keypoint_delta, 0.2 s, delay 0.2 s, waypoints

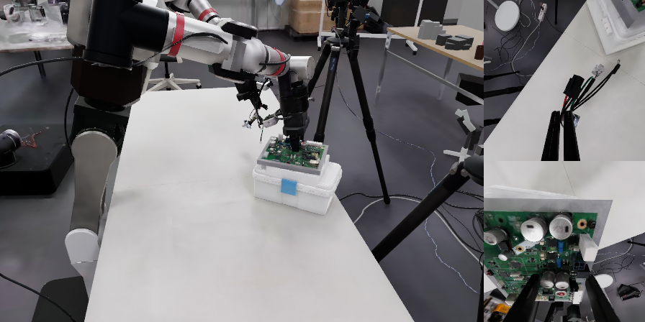R 181 578 1087, 16 99 -3, 32 -2 95, 65. L 58 556 1338, 43 90 -10, -65 22 -73, 3. Camera 749, 0 51 86, 100 0 0

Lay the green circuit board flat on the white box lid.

R500489500496499490503499507 L510511503520488491516487481
